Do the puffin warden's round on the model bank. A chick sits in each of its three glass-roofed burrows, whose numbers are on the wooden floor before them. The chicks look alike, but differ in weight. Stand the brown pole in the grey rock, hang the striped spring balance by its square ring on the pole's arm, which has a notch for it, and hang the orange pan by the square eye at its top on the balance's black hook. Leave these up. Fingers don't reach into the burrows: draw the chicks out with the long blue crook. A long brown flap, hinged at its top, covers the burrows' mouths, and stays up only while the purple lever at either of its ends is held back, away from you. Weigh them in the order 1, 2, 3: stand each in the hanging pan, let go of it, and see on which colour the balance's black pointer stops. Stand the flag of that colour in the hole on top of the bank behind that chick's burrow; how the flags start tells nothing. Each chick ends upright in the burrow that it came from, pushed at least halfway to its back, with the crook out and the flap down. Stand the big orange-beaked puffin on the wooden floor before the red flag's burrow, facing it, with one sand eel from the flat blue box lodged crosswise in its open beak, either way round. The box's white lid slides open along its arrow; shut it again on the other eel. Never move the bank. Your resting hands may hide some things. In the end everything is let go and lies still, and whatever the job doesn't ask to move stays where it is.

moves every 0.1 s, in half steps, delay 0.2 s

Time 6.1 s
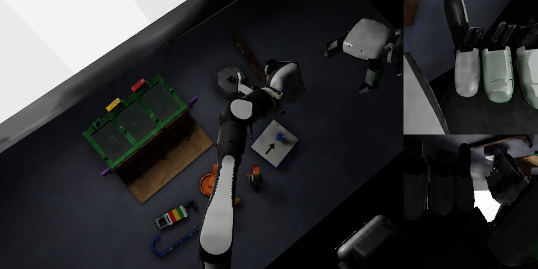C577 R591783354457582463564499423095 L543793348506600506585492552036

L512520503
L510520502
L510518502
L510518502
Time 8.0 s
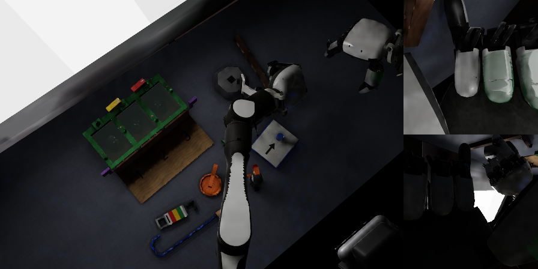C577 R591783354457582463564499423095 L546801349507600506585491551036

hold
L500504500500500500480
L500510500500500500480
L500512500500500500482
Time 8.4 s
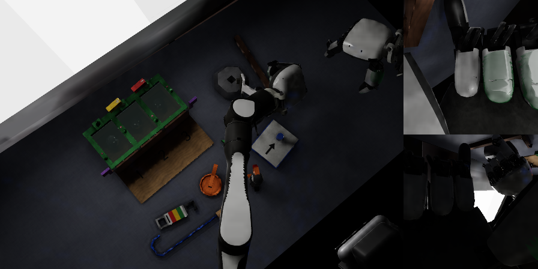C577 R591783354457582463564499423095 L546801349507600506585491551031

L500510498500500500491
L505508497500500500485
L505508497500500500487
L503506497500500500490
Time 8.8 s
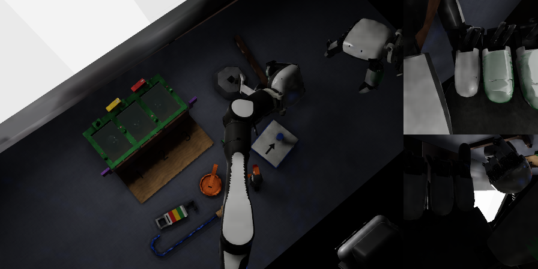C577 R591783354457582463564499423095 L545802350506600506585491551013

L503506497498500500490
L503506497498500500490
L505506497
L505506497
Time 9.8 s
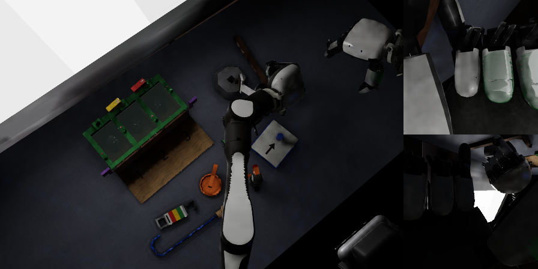C577 R591783354457582463564499423095 L545802350507600507585491552013

L503504497
L503504497
L498486498
L496466499
L492450500501498496490
L484436509504492493490
L470428516506482485490
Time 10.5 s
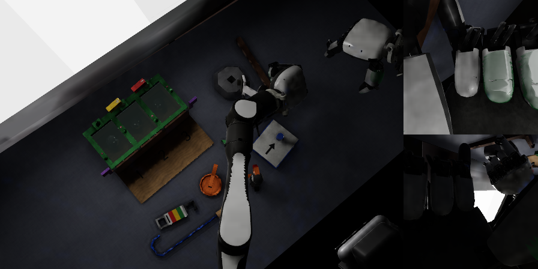C577 R591783354457582463564499423095 L548800347508600503586492551013

L463428516503476476490
L460434513500474471491
L459438511500474471491
L459440509500472471491
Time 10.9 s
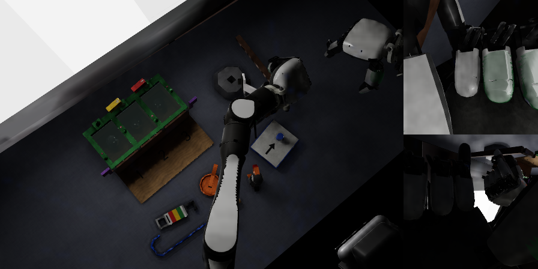C577 R591783354457582463564499423095 L547790349523597505577479561013

L459442509500472471491
L459444507500472471491
L459444507500472471491
L459446507499472469491
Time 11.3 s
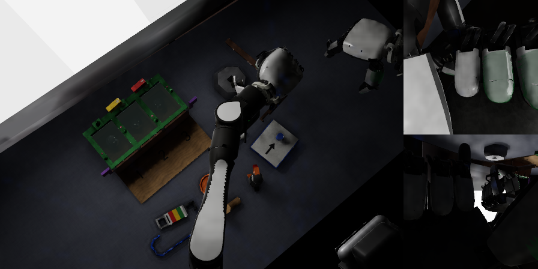C577 R591783354457582463564499423095 L544782349542590508559466573013

L459446507499474469491
L459448507498474471491
L462448506498472471491
L464448506499472469491
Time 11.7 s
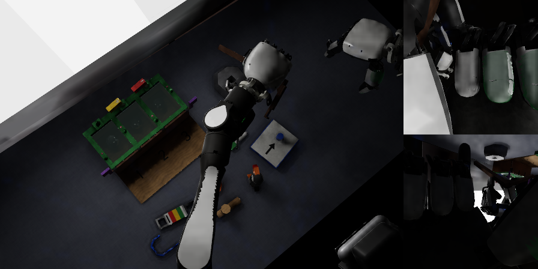C577 R591783354457582463564499423095 L540775349559580514538458583013

L464446504497474469491
L464448504497476469491
L464446506499474469491
L464448506499474469491
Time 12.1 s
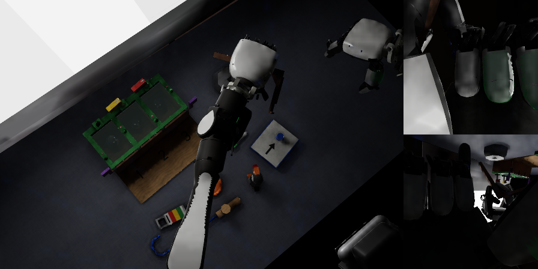C577 R591783354457582463564499423095 L537768350572566522513456589013

L466448505497476469491
L466450505499478469491
L468450507501478469491
L466452507501478469491
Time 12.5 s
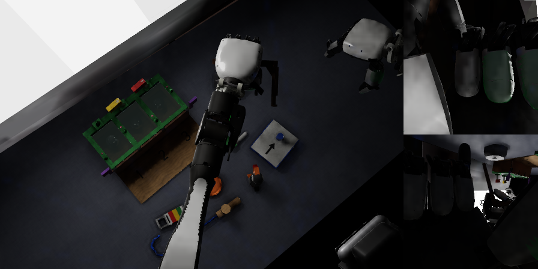C577 R591783354457582463564499423095 L533762350580551532490459591013

L468452505501476469491
L468454505501476469491
L470454504499476467491
L469456503499474469491
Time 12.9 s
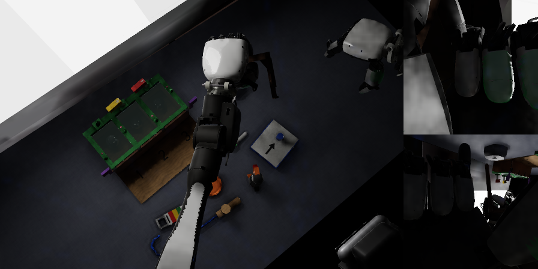C577 R591783354457582463564499423095 L529757351583535543469466589013

L470456504499474467491
L470454505499474467491
L470454505499474469491
L470452505499472469491
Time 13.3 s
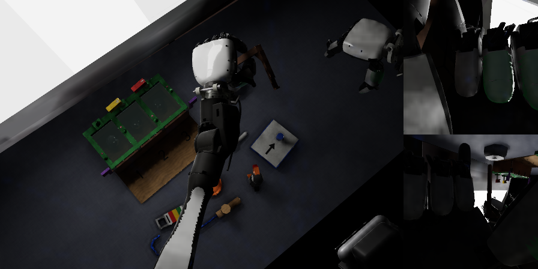C577 R591783354457582463564499423095 L526752351581519555449478583013

L470454504499472469491
L475462502498476473491
L475472501497480479491
L481488502499486485491
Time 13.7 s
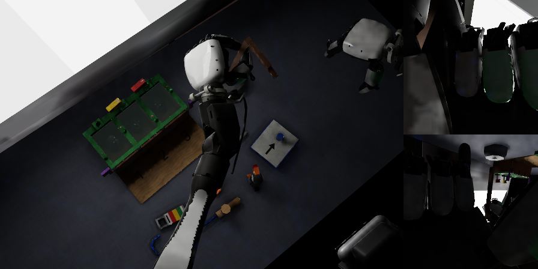C577 R591783354457582463564499423095 L524748351573505568433494574013

L487500503502492492491
L489502504
L489506502
L489502504
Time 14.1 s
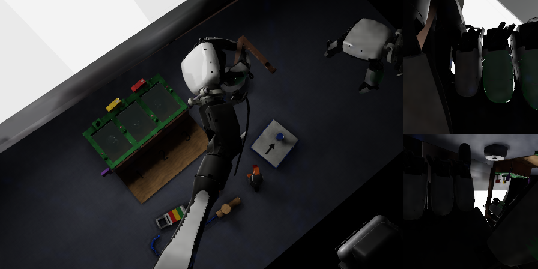C577 R591783354457582463564499423095 L523749351570501571429500570013

L487502503
L487500503
L487500505
L488500506
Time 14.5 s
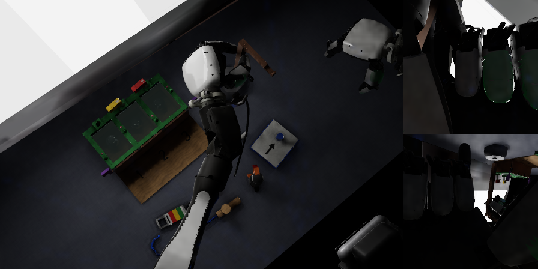C577 R591783354457582463564499423095 L523752351570501571429500570013

L488498506
L489492504
L489488504
L487484503
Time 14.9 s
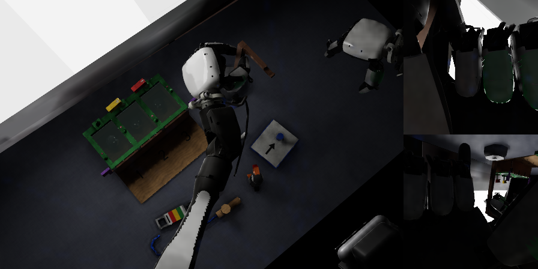C577 R591783354457582463564499423095 L523754351570501571429501570013

L487484505
L487484505
L489486504
L493490503
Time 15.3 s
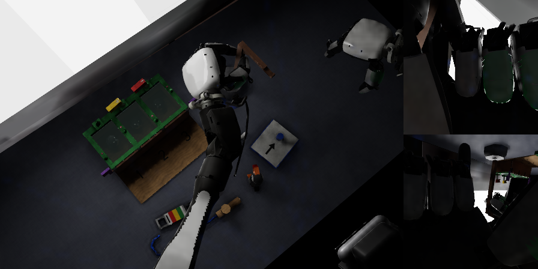C577 R591783354457582463564499423095 L523754351570501571429500570013

L494496501
L496498499
hold
hold
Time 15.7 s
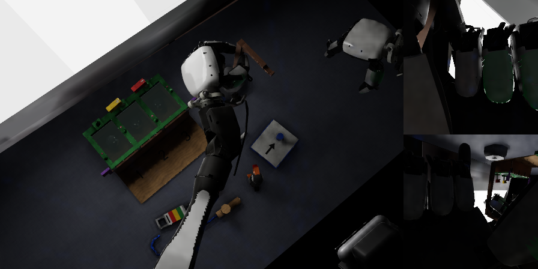C577 R591783354457582463564499423095 L522752351570500572428500570013

hold
hold
L498506500
L494510499499502504491
L493514496
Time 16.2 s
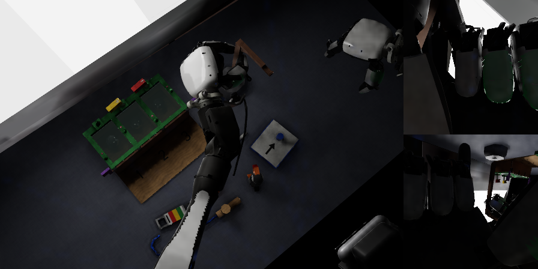C577 R591783354457582463564499423095 L522752351569500572428500569013

L494518499498504502491
L498520498
L502518498
L504516499
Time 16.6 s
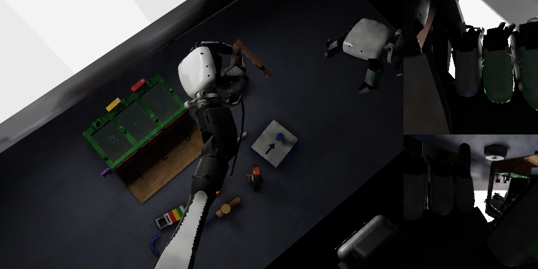C577 R591783354457582463564499423095 L520754351570501571429498570013

L502514500
L504512501
L506512501
L508514500
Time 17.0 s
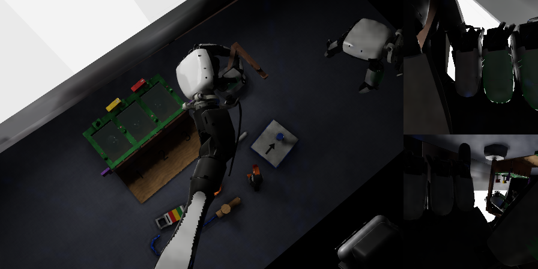C577 R591783354457582463564499423095 L519756351570502571429498570013

L508516500
L506520499
L506526499
L507526497
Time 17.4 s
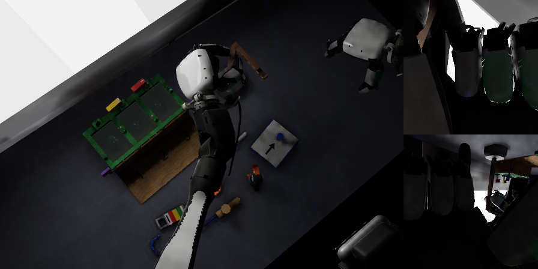C577 R591783354457582463564499423095 L519757351570500571429498570013

L507532495
L507538495495502503491
L500500500500500500491
L500500500
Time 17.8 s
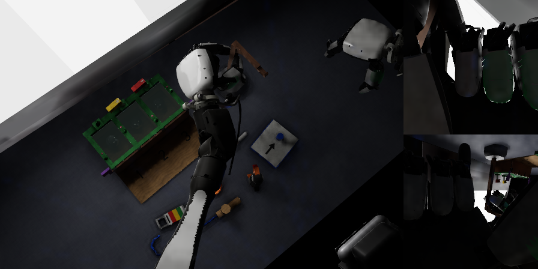C577 R591783354457582463564499423095 L519757352570498572428497570013

L502504498
L502504498
L504498499
L504490499
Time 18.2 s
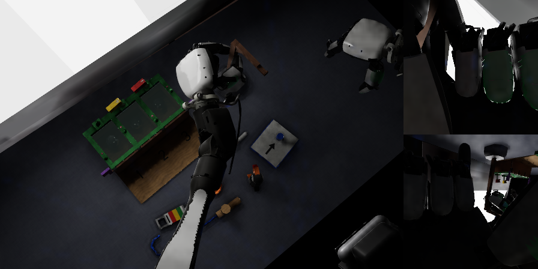C577 R591783354457582463564499423095 L519757352570499572428497570013

L504486499
L504484499
L502490498
hold
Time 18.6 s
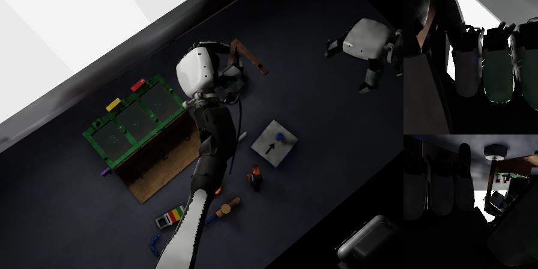C577 R591783354457582463564499423095 L519755352570500572428497570013

hold
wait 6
R482502506498494502500
R466504513495488503500
R446510522495482505500
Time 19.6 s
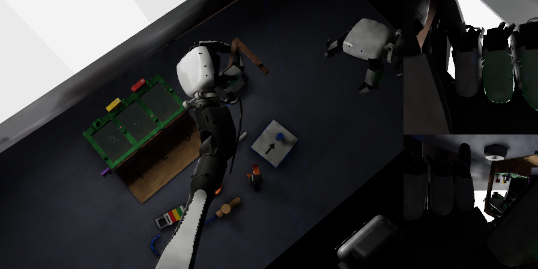C577 R590783354457582462565499424095 L520754352570499571429498570013

R434512530495480505500
R454512522497486503500
R452512522500488502500
R442516520498484502500
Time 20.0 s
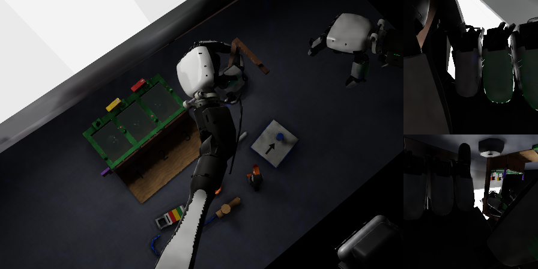C577 R580784358458578454573499432095 L520754352570499571429498570013

R446512521499488504500
R443514518502488502500
R435516516500486500500
R442510513500488502500
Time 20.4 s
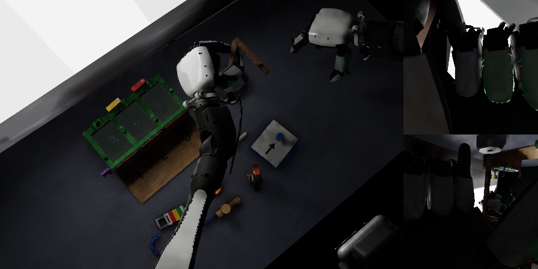C577 R571786361462577449578497438095 L520754352570499571429498570013

R440510513502488500500
R434514512500488498500
R440508513502490500500
R437508508502490500500
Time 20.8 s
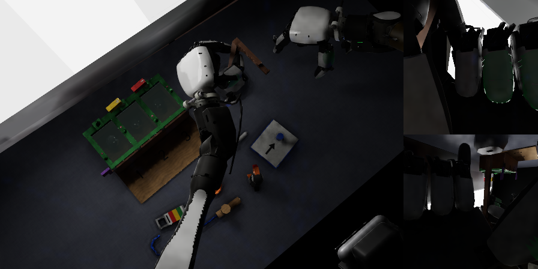C577 R560788364466576445583496444095 L520754352570499571429498570013

R433508505502490498500
R437506508502490498500
R442504501502490498500
R452504501502492498500
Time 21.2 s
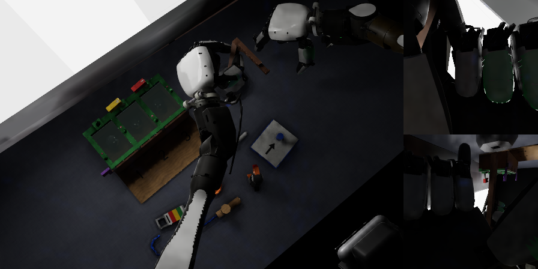C577 R548789365470576443586496449095 L520754352570499571429498570013

R457502500502494498500
R467502501
R471502500500496500500
R484502500
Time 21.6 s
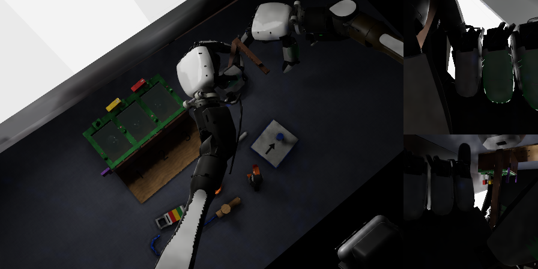C577 R541789365473578443588495453095 L520754352570499571429498570013

R489500502502498498500
R488500499
R484498500500498498500
R484500500
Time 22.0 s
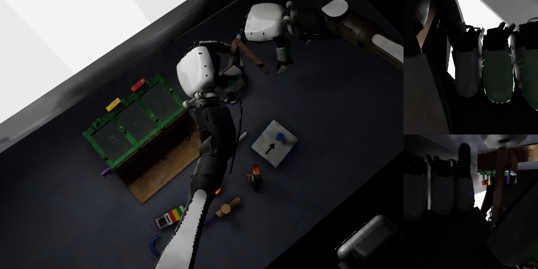C577 R538789365474578443589495454095 L520754352570499571429498570013

R483500502500496498500
R490500500
R494500501
hold
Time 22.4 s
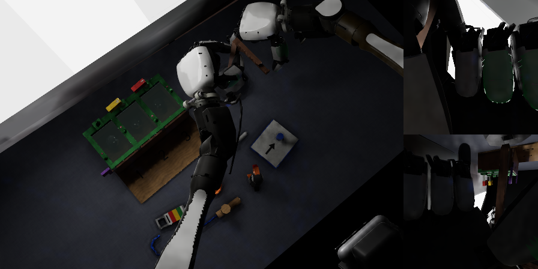C577 R535789365476578442589494455095 L520754352570499571429498570013

hold
hold
hold
L503504497502502500491
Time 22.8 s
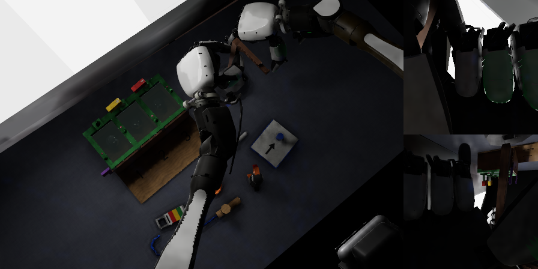C577 R535789365476578442589494455095 L520754352570499571429498570013

L506508493504506501491
L507510489504506501491
L504514491
L501514494502504500491
L503512497
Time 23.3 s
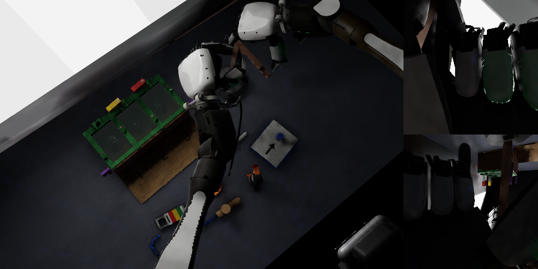C577 R535789365476578442589494455095 L521756351572498569431496572013

L500514500
L500512502
L500514500
L502516500
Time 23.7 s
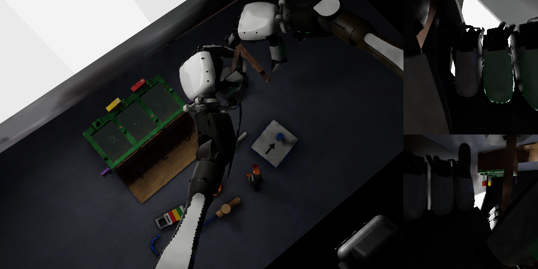C577 R535789365476578442589494455095 L521757350573496568432496573013

L502520500
L504520501
L504522501
L504520501
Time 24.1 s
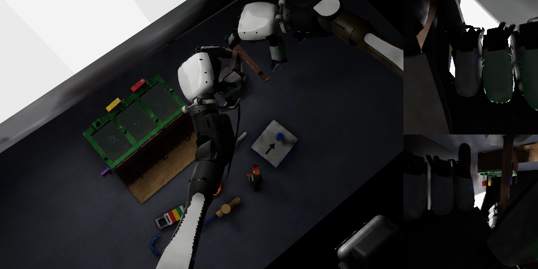C577 R535789365476578442589494455095 L521759351573497568432495573013

L504518501
L504518501
L504516501
L504516501
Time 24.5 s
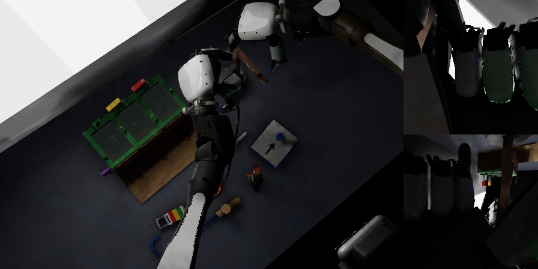C577 R535789365476578442589494455095 L521762351573497568432495573013

L503518503
L505516503
L506510501
L506510499
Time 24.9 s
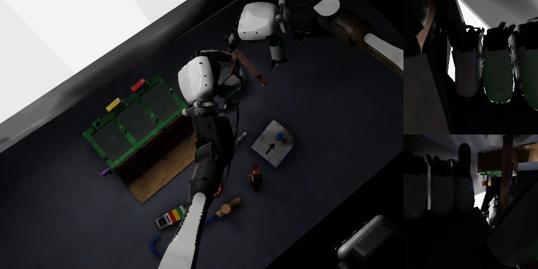C577 R535789365476578442589494455095 L520764351573496568432495573013

L504510499
L504510499
L504510499
L504510499
L504508499
L502508498
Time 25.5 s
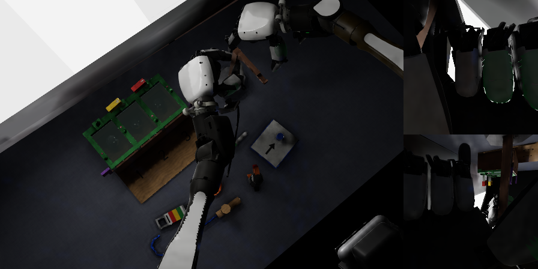C577 R535789365476578442589494455095 L521764351573496568431495573013

L503508497
L503508497
L500500500500500500491
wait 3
L500500500500500500525
L500500500500500500525
L500500500500500500517
L497486503502498498511
L496482507504498499508
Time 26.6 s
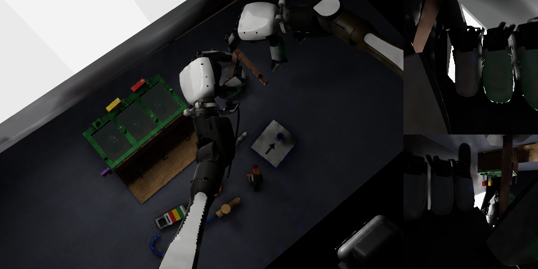C577 R535789365476578442589494455095 L522767350574499567433496574025

L495486505504498499506
L495492503502498498505
hold
hold
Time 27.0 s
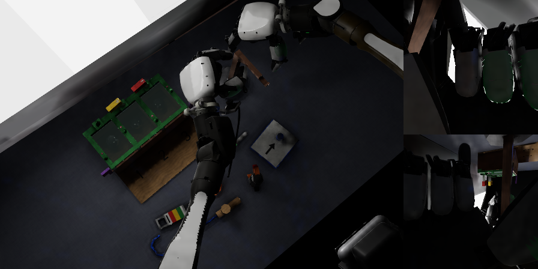C577 R535789365476578442589494455095 L521765351573497568432495573028

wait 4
L487492487
L471482473
L458480460500500502518
L445484453499500504518
L448500441492502508515
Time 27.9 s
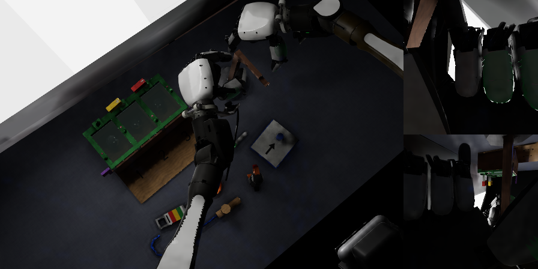C577 R535789365476578442589494455095 L519763347574497568432495573032

L452516432487504511510
L461522436487506511507
L464526434487506513505
L465526430486506515505
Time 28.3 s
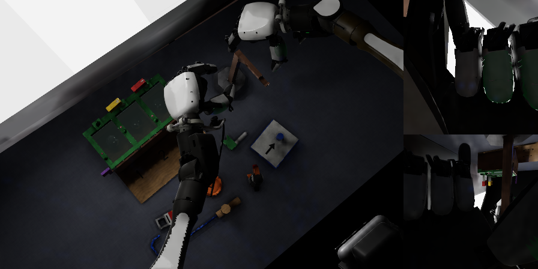C577 R535789365476578442589494455095 L512763337576504565435495576041

L464528426484506515500
L471518448490504510500
L471518448490504510500
L473524438487506511500
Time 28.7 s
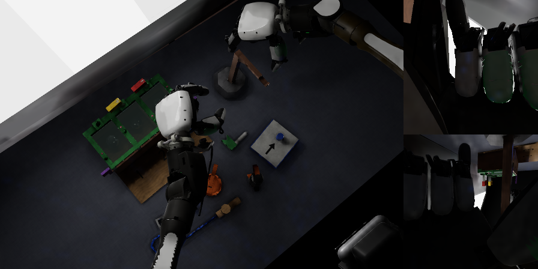C577 R535789365476578442589494455095 L507768326577516561439496579042

L471530428485506513500
L475522447490502510500
L473520449490502510500
L473524438487506511500
